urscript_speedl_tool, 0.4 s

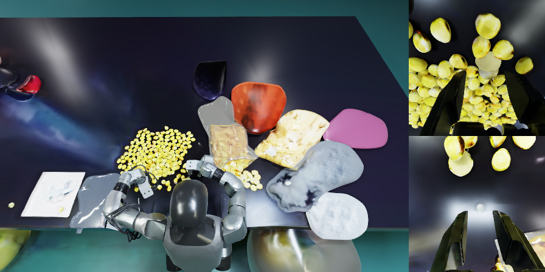R -30 1080 435, -24 97 3, 14 1 99, 29. L -313 1083 385, -4 99 13, -88 2 -47, 46. Camera 1127, -1 85 53, 100 1 0

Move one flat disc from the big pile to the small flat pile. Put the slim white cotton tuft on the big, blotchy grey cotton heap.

speedl(in_tool([-0.004, 0.000, 0.059, 0.02, -0.11, -0.07]), a=5) # right
rq_move(166) # right
speedl(in_tool([0.000, 0.002, 0.059, 0.01, -0.01, 0.04]), a=5) # left
rq_move(112) # left
